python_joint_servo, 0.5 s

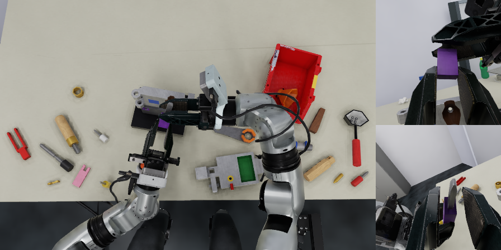R joints -69 -30 9 22 55 60 60, 317 50 235, -6 100 0, 87 5 -49, 23. L joints -20 35 -44 -31 -1 -1 46, 297 54 204, 85 -18 49, -9 -97 -21, 20. Camera 137 -6 823, 26 2 -97, 8 -100 0
right.servo_j([-1.207, -0.516, 0.159, 0.392, 0.967, 1.045, 1.056])
right.gripper.move(0.023)
left.servo_j([-0.347, 0.614, -0.772, -0.535, -0.010, -0.021, 0.795])
left.gripper.move(0.020)

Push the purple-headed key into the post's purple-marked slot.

right.servo_j([-1.209, -0.512, 0.155, 0.387, 0.973, 1.049, 1.047])
right.gripper.move(0.022)
left.gripper.move(0.006)
